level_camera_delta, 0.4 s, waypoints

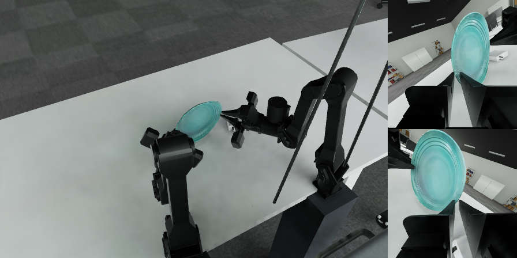R 102 768 857, -89 8 44, 36 -45 82, 6. L -56 762 766, 12 6 99, 88 45 -14, 9. Camera 871, 0 70 72, 100 0 0

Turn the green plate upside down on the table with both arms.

R502499497505497502497 L508503500502502505495
